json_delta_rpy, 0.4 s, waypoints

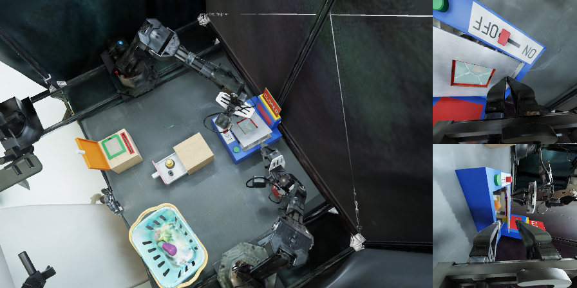R 288 -112 115, 0 95 -32, 1 32 95, 33. L 280 72 76, 0 0 -100, -49 87 0, 0. Camera -33 -301 1193, 15 26 -95, 86 -50 0

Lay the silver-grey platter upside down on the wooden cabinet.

{"right": {"position": {"x": 7.1, "y": -0.5, "z": 5.0}, "rotation": {"roll": 0.8, "pitch": -0.4, "yaw": -0.7}, "grip": 0.53}, "left": {"position": {"x": 6.1, "y": 3.6, "z": 2.0}, "rotation": {"roll": -0.2, "pitch": -0.7, "yaw": -0.1}}}
